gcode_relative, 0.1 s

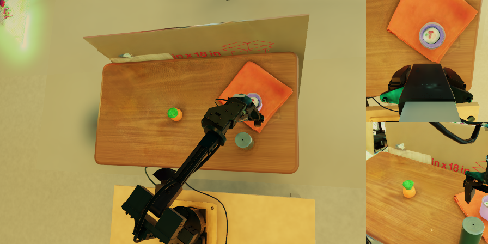R 269 -159 98, -2 1 -100, -8 -100 -1, 51. Camera 145 -252 879, 15 31 -94, 3 -95 -30

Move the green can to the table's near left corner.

G91 G1 X-11.9 Y2.1 Z-0.1 A0.3 B0.4 C-0.4 S51.3
